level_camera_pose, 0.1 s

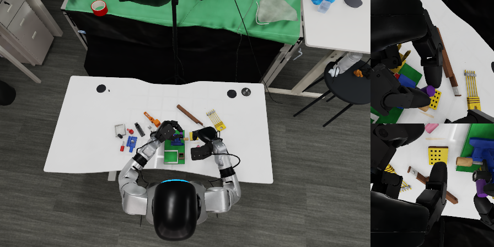R 60 990 272, -26 96 -10, -58 -7 81, 41, tips 3 60 135, 0 110 130, -42 45 65. L -30 971 316, 81 56 -15, -14 -7 -99, 13, tips 16 -75 124, 14 -93 129, -36 -43 61. Camera 1091, 0 93 36, 100 0 0
R515747318474596490442493581041t500500500i500500500m500500500 L493743329581556485486493401013t500500500i500500500m500500500

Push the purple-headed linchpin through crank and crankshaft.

R515747318474596490442492581047t500501500 L493743329581557485486493401033t499503501i499496501
